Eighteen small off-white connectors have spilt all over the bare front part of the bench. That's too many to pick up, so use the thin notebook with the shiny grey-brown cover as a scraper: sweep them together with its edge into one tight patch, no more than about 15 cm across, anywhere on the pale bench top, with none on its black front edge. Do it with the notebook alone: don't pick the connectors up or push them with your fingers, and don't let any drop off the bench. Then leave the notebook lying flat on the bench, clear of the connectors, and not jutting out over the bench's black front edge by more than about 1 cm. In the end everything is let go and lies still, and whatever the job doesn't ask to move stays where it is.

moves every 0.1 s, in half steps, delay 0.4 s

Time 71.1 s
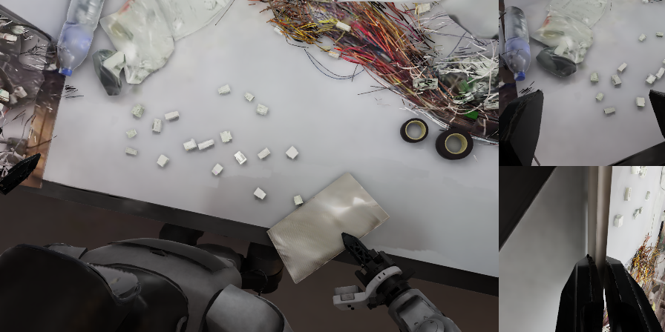C580 R517663230446558561466419547006e522609180 L391620271538559571587502452080e369617209

R432506569499488504495
R431506567497488507495
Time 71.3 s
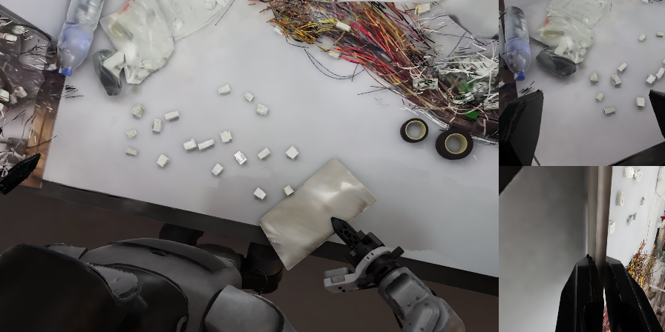C580 R512663237443557559465418545006e524611183 L391620271538559571587502452080e369617209

R430506563497488505495
R428508560495488503495
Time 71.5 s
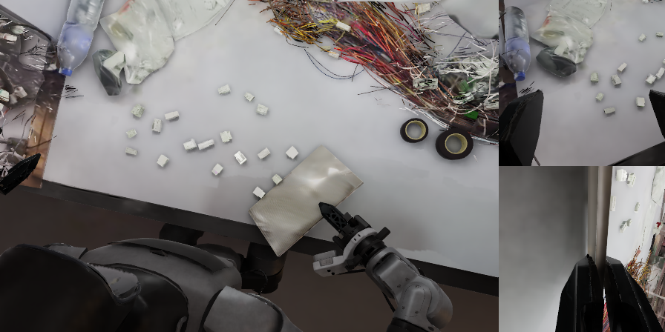C580 R506663244441556558463417543006e526613186 L391620271538559571587502452080e369617209

R423506559495488503495
R423506559495488503495
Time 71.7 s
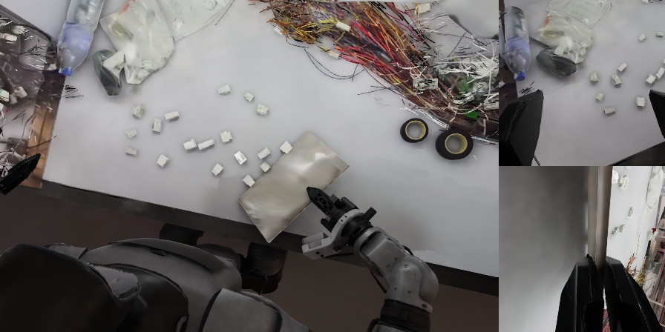C580 R501663251438555556463417541006e527615191 L391620271538559571587502452080e369617209

R435504548496488501495
R445504539496490501495
